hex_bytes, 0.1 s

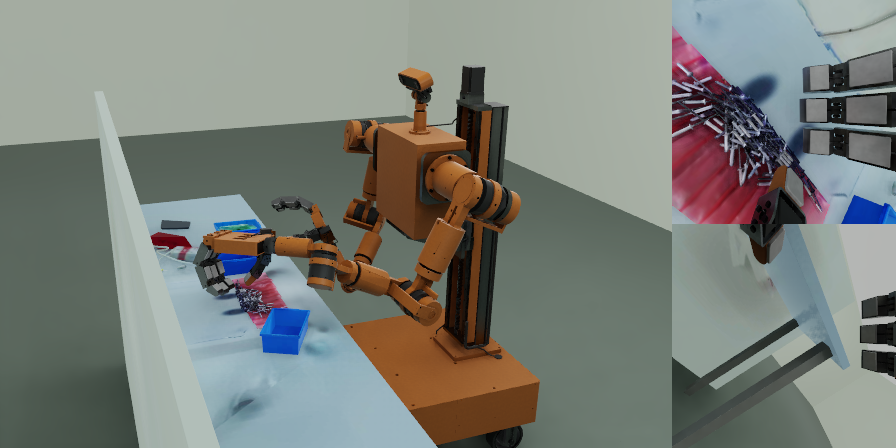R -183 930 2455, -86 37 -35, 37 -3 -93, 114, tips -129 -30 147, -226 -162 111, -204 -195 108, -175 -220 96. L -267 820 1769, 12 99 -8, -87 7 -48, 32, tips -134 64 125, -129 102 124, -104 127 124, -80 151 112. Base. Camera 858, 0 34 94, 100 0 0

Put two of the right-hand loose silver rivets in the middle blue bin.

8008008008008008000008008008008008008008008008008008008007F37F282482C7F8807CD080080080084B7B67E68487B47E38447B47E7800800800
